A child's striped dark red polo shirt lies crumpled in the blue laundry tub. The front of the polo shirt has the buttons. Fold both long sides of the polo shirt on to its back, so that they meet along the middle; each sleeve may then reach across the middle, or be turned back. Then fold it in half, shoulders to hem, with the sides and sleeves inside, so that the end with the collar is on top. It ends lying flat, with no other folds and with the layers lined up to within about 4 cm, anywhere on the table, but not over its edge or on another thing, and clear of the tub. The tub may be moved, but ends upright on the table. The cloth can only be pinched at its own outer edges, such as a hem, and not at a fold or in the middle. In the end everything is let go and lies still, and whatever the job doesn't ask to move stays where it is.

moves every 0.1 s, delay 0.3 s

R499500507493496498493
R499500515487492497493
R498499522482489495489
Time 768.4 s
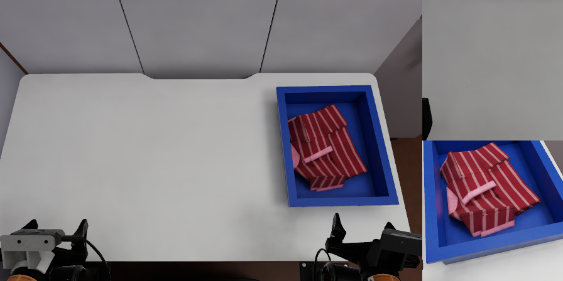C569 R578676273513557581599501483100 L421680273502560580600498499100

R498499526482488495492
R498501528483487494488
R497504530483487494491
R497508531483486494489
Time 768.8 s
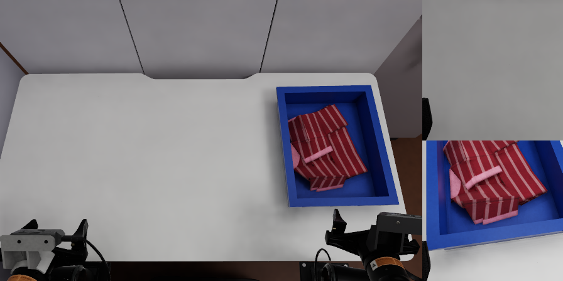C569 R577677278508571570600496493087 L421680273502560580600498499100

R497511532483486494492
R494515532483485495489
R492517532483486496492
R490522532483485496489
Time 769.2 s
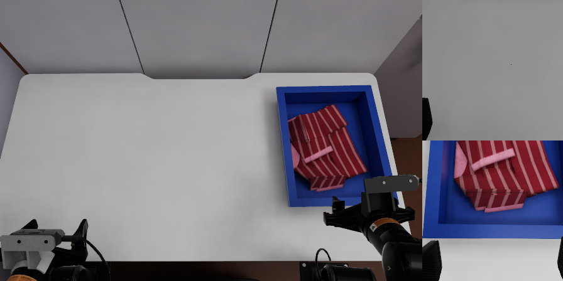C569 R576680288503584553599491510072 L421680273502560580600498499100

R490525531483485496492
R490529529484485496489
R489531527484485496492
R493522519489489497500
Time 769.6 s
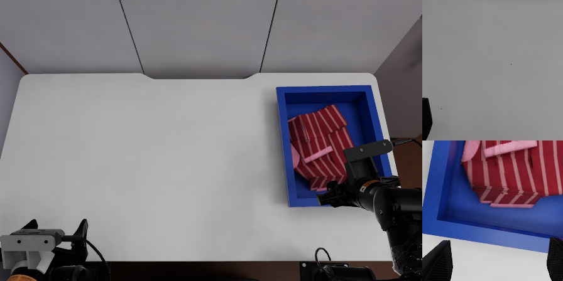C569 R573688298499594534596492527058 L421680273502560580600498499100

R493523517490489497492
R493525516490489497492
R493526515490489497500
R494523512492490497492
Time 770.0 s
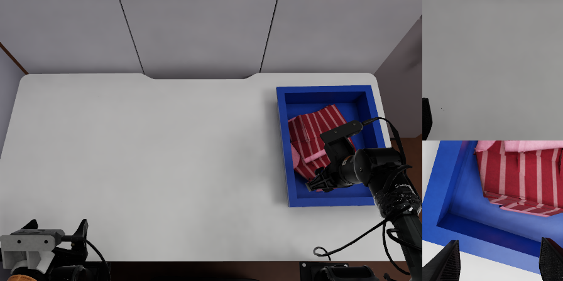C569 R570697304497599517592496540046 L421680273502560580600498499100

R495519509494492498492
R496516507495493498500
R497513506496494498500
R497511506496495498500
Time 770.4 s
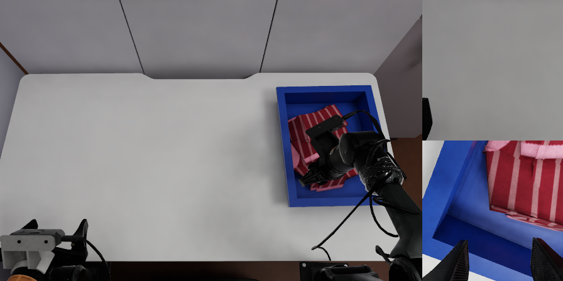C569 R568706308498600506587499549036 L421680273502560580600498499100

R498509505497496499500
R498509505497496499500
R498509504497496499500
R498509505497496499500
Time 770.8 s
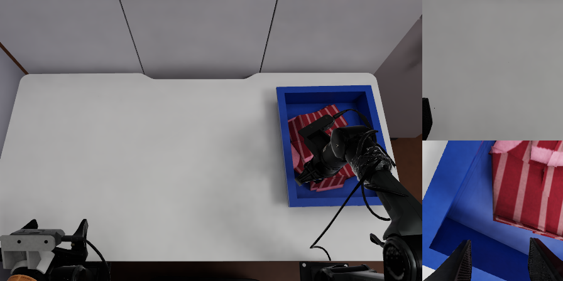C569 R567709309499600501585501552036 L421680273502560580600498499100

R499506504498496499500
R499503503500497499500
R500501502
hold
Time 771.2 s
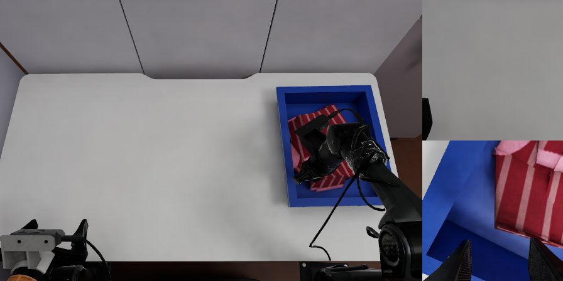C569 R566712310499600497584502555036 L421680273502560580600498499100

hold
hold
hold
hold
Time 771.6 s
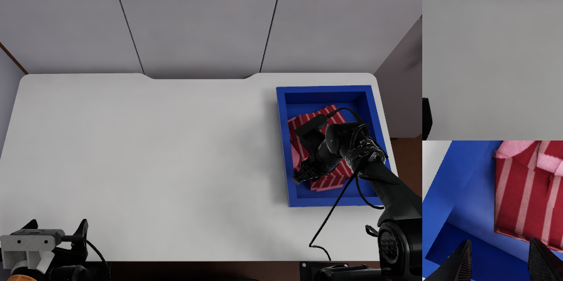C569 R566712310499600498583502556036 L421680273502560580600498499100

hold
R500503501
R499506501500501501500
R499508502501502501500
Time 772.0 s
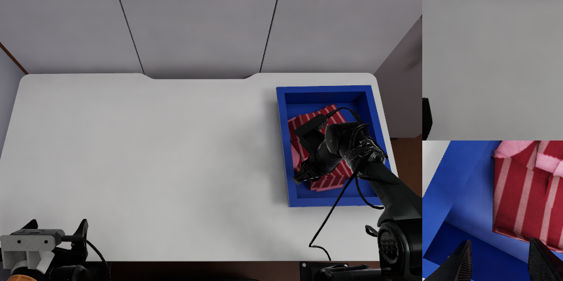C569 R566712310500600498583501556036 L421680273502560580600498499100

R499509501501503502500
R500511499501503502500
R500509497500503502500
R499509497500503502494
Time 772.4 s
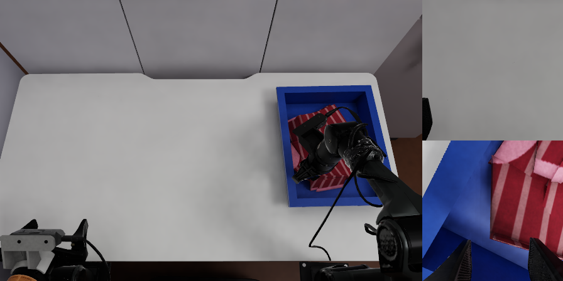C569 R566714312499600500582500557036 L421680273502560580600498499100

R499510497500504502494
R500511497500504502500
R500511497500504502500
R500511497500504502500
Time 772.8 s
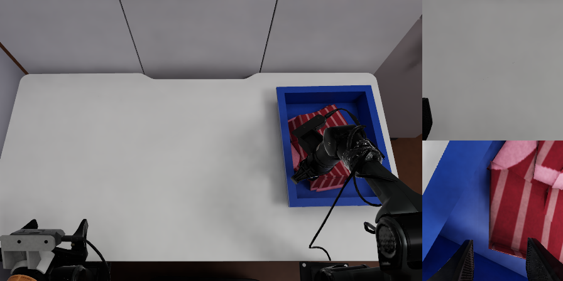C569 R566716312499600502583500556032 L421680273502560580600498499100

R500509497499504502500
R500509497500504502500
R500509497500504502500
R500510498500504501500
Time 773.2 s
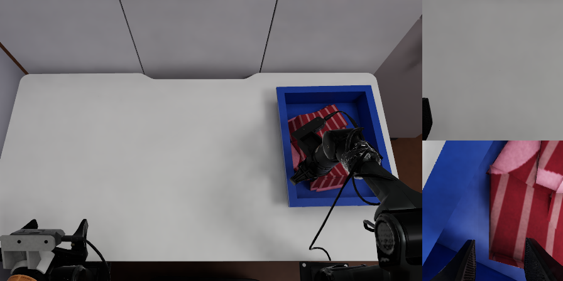C569 R566719313498600503583500555030 L421680273502560580600498499100

R500511498500504501500
R500510498500503501500
R500510497499503501500
R500510497499503501500
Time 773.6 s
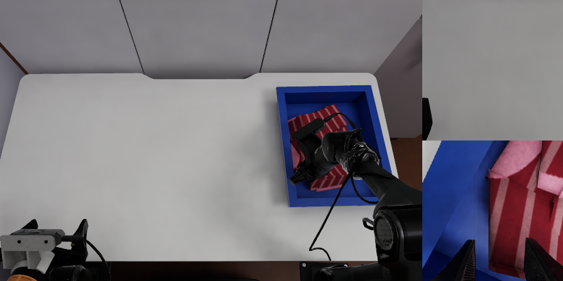C569 R565722313497600505584500554030 L421680273502560580600498499100

R501510497499503501500
R501510497500503501500
R501510497500503501500
R501509497499503501500
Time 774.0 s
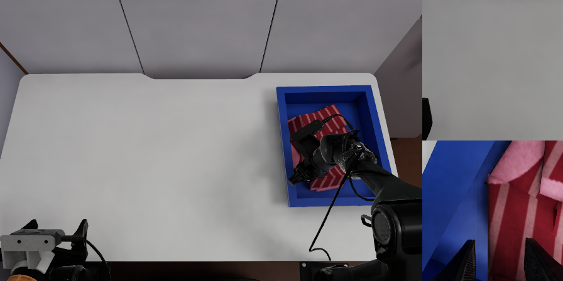C569 R565724313497600505584500554030 L421680273502560580600498499100

R501510496499503501500
R501510496499503501500
R501510496499503501500
R501510496499503501500
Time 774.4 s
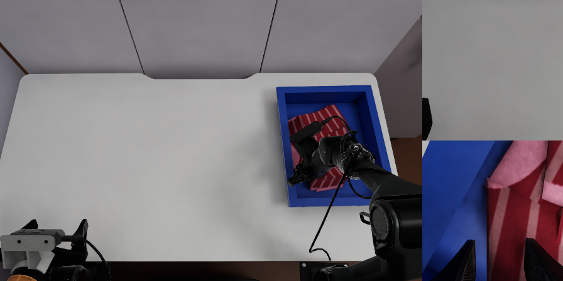C569 R565727314497600506584500554030 L421680273502560580600498499100

R501510496499503501500
R501510495499503501500
R501510495499503501500
R501510495498503501500
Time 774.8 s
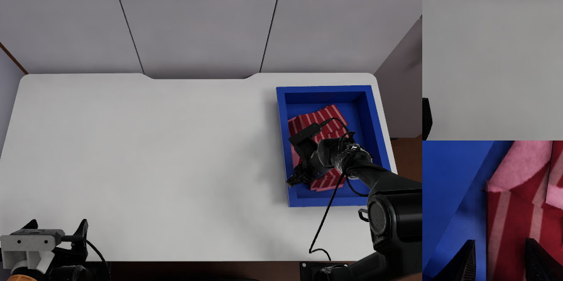C569 R565729314497600506584499554030 L421680273502560580600498499100

R501510495498503501500
R501510494498503501500
R501512492497503501500
R501513490496503500500
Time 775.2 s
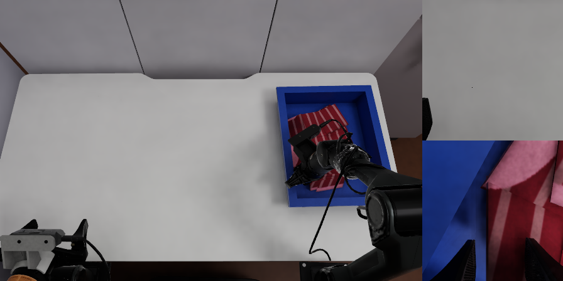C569 R565731314496600507584499554030 L421680273502560580600498499100

R500500500500500500500
R500500500
R500501498
R500501497
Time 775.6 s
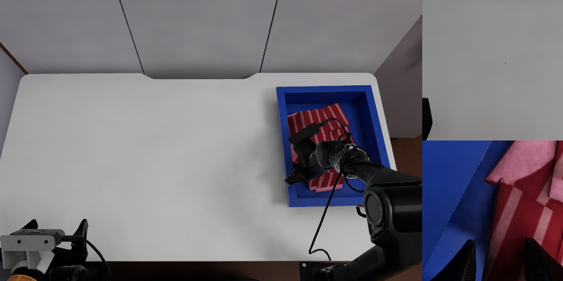C569 R565732317496599511585498553030 L421680273502560580600498499100

R500504496
R500507496
R500507496
R500505496499501500470
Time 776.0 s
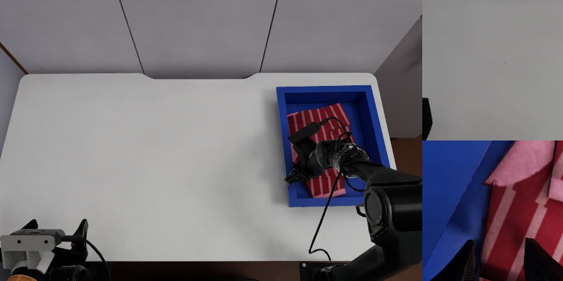C569 R565732317496599511585498553030 L421680273502560580600498499100

R499504496499501500471
R500502496499501500486
R500502496
R500502496
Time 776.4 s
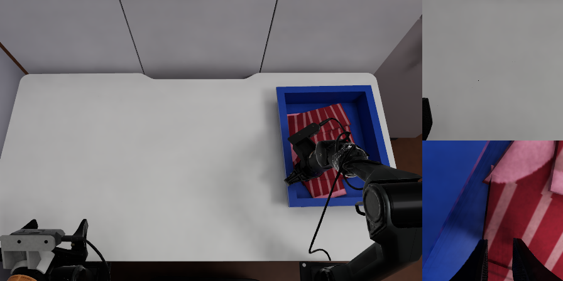C569 R565734317496599510585498553000 L421680273502560580600498499100

R501502496
R500501496
R500500498
hold
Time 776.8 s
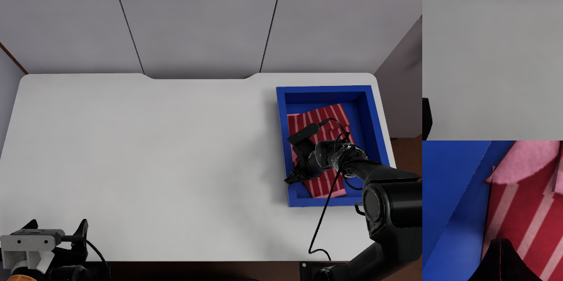C569 R565734317496599510585498553000 L421680273502560580600498499100

hold
hold
R501497498497504501514
R501495496494508502513
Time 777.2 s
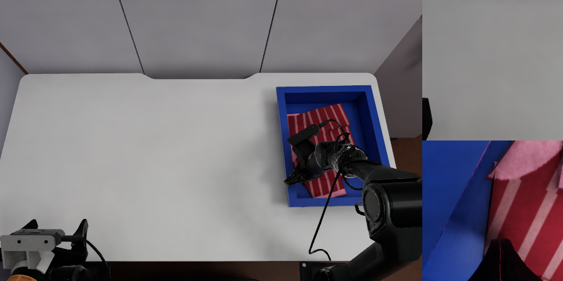C569 R565734316496599509585498553000 L421680273502560580600498499100

R501494497494508502509
R499492498494509503514
R499491499494510504513
R499491500494511504506
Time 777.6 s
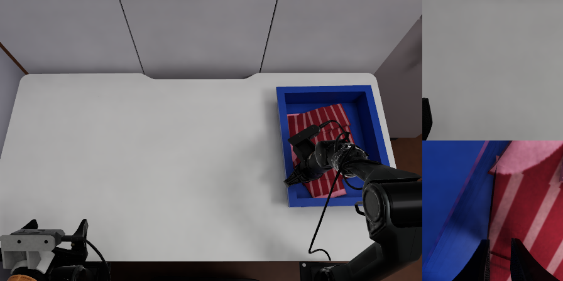C569 R565734314496600505587501550013 L421680273502560580600498499100

R499496501496508503500
R499501502498505502500
R500504504
R500506504
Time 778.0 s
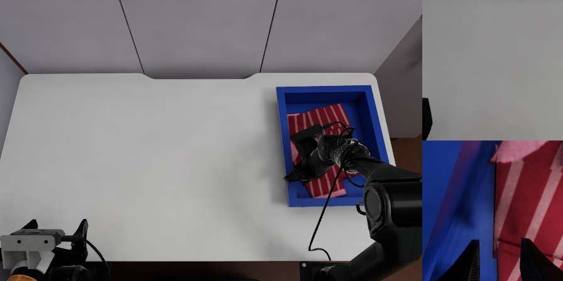C569 R565732313493600499591507542025 L421680273502560580600498499100

R500506505
R500506506
R500507506
R500508505
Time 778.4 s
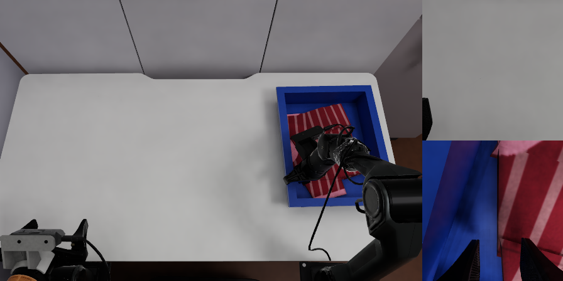C569 R565734312493600496591508541025 L421680273502560580600498499100

R500500500500500500500
R500500500
hold
hold
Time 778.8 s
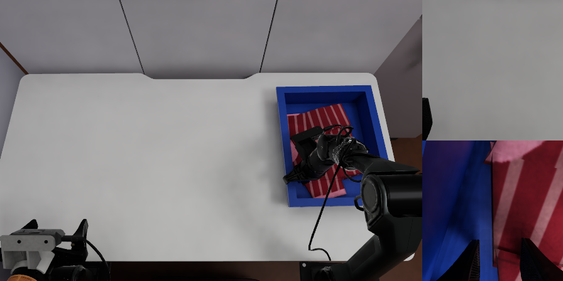C569 R565736313493600497591508540025 L421680273502560580600498499100

R500502501
R500505501
R500505500
R500504500500500500475
R499503500500500500475
R499502500500500500489
R499502500500500500489
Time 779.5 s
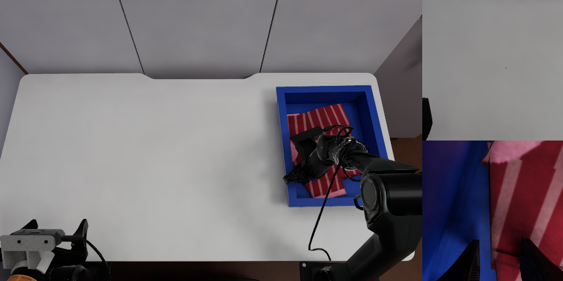C569 R566736313493600497591508540012 L421680273502560580600498499100

R500501500500500500489
hold
hold
hold
hold
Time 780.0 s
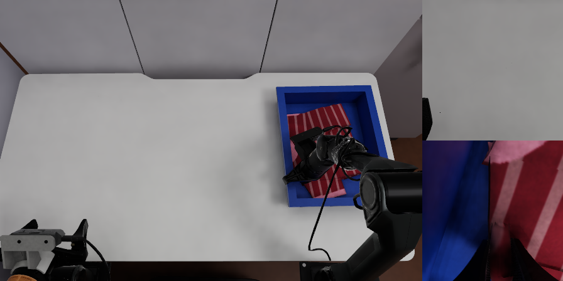C569 R565737313493600497591508540012 L421680273502560580600498499100

R499484499504495499490
R499467499508489498490
R499454500512485497490
R500449501513482496490
R501449500513481495490
R502449499514481495490
R502446501514481495490
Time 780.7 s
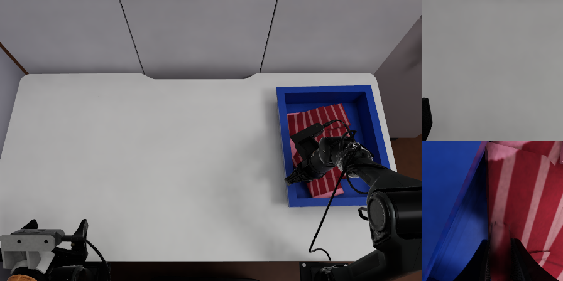C569 R565725314495600508586500551012 L421680273502560580600498499100

R503444504515481495490
R503440511516482495490
R503435519518483495490
R504430523520484494490
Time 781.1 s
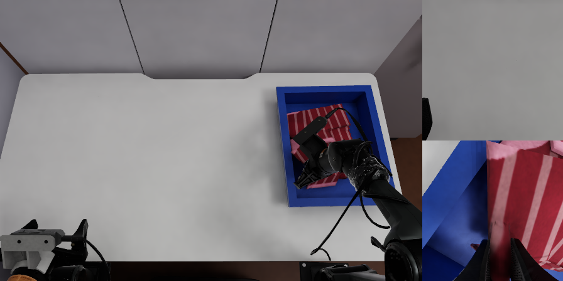C569 R566711314498598520575488565012 L421680273502560580600498499100

R505427524521485493490
R505425523521486493490
R506425521521487492490
R506424519521487491490
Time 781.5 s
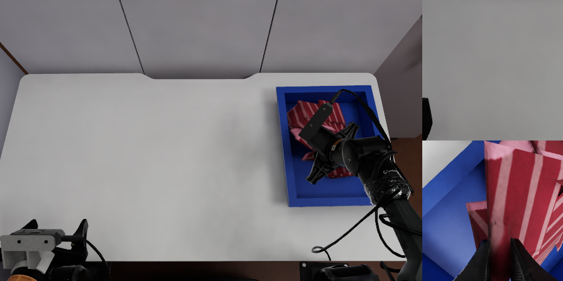C569 R567689320498592540559469575012 L421680273502560580600498499100

R506424518521488491490
R506424518520488490490
R507425518520489489490
R507424518520489488490
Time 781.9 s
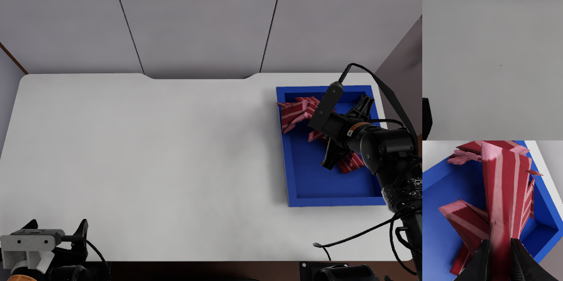C569 R568667327498581558544448574012 L421680273502560580600498499100

R506424518520490487490
R506423518520491487490
R506425518519492486490
R506426517519492485490
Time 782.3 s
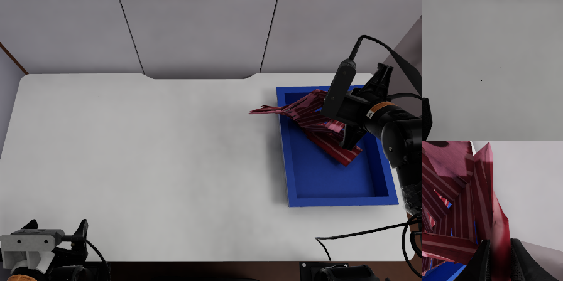C569 R569644333498568574525429566012 L421680273502560580600498499100

R507426516519493485490
R507426515519494485490
R507426515519495485490
R503428516519495485490
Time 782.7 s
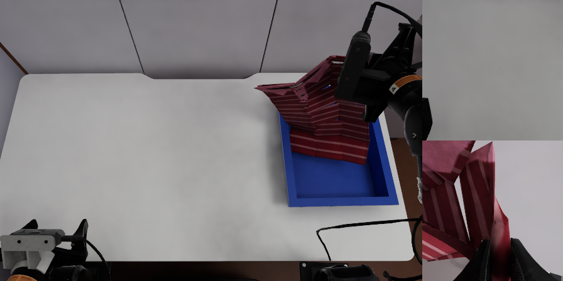C569 R570621340500552586507415552012 L421680273502560580600498499100

R499430517519494484490
R486446516516492488490
R474461514512491491490
R465471514510489494490
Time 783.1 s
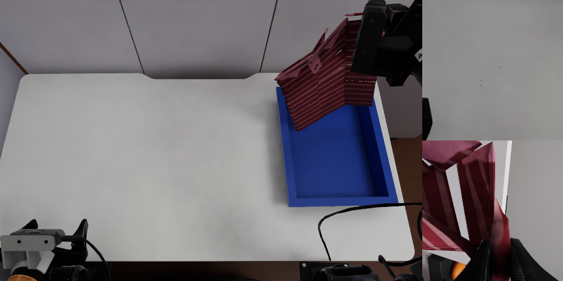C569 R571600347501534594488407534012 L421680273502560580600498499100

R475477509508492496490
R473480506507492497490
R467480504508491498490
R459479504508489498490
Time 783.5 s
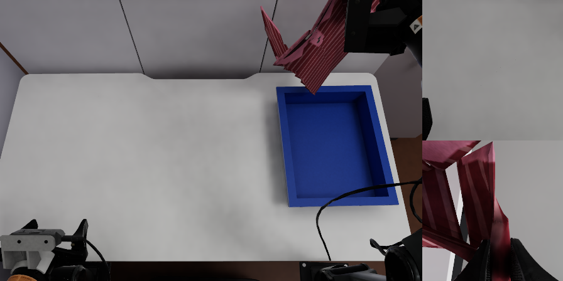C569 R562593353493527596476406525012 L421680273502560580600498499100

R472481502507493499490
R472482501507493499490
R468483500507492499490
R460483500508490499490
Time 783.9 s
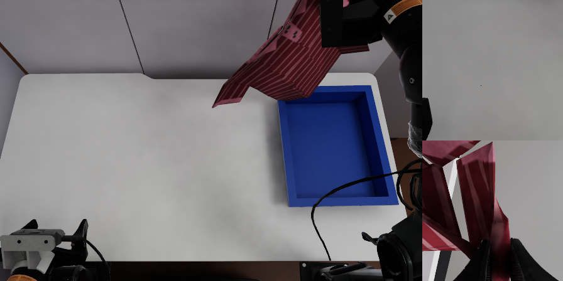C569 R550591356483524596471406518012 L421680273502560580600498499100

R471484499507493500490
R471485498507493500490
R468484496506492500490
R461484495507490500490
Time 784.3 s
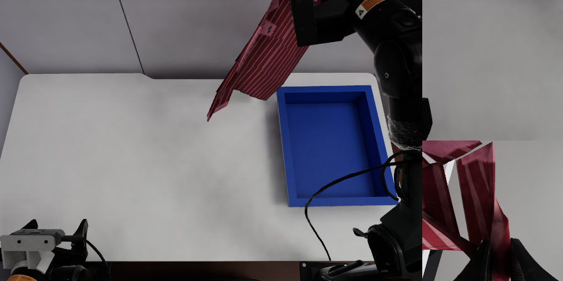C569 R538590357474522594468406513012 L421680273502560580600498499100

R473485495506493501490
R472488494505493501490
R467487493505492502490
R460487492506490502490
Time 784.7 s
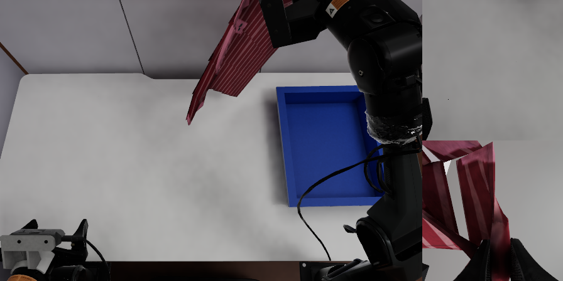C569 R528590358467520592465407508012 L421680273502560580600498499100

R472487493505493502490
R472488491505493503490
R468487489505492503490
R461487487505491503490
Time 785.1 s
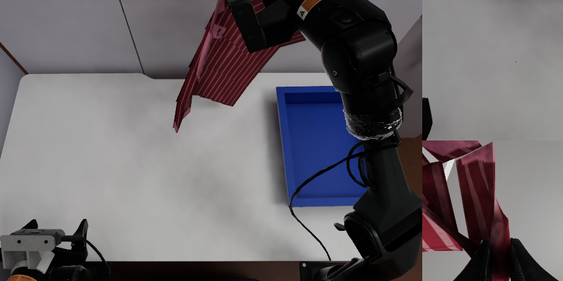C569 R514591357458520589463407503012 L421680273502560580600498499100

R472487489505493503490
R473489487504493503490
R470489485504492503490
R463489483505491503490
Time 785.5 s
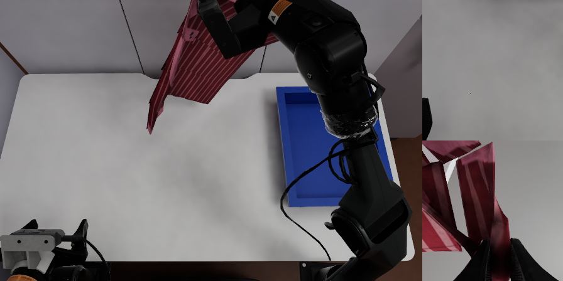C569 R502592355450519585463407499012 L421680273502560580600498499100

R473488486504493503490
R474488485504493504490
R472489482504493504490
R466490478504491504490
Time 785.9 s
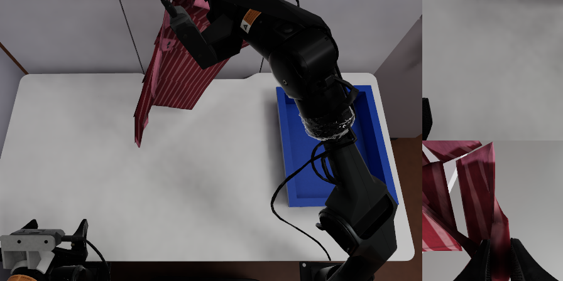C569 R491594352443518580463407495012 L421680273502560580600498499100

R474489483503493504490
R475490482503493504490
R473491479503492504490
R468492475502491504490
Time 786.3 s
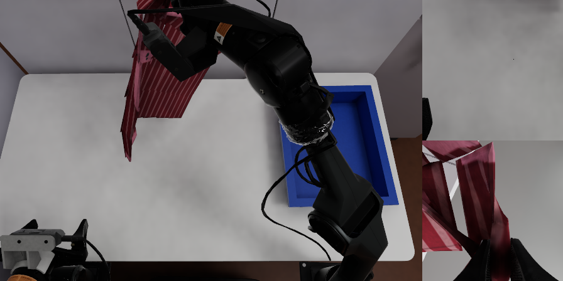C569 R480596347437518575464407491012 L421680273502560580600498499100

R476492481502493503490
R476494480501493503490
R475495477501492503490
R472495474501492503490
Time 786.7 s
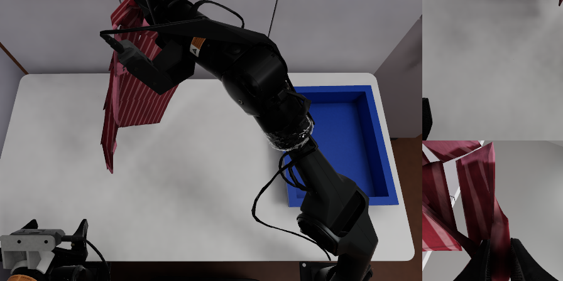C569 R471597342431517571465407489012 L421680273502560580600498499100

R479493478501493503490
R483492480501494503490
R488492482501495503490
R489491483501495504490
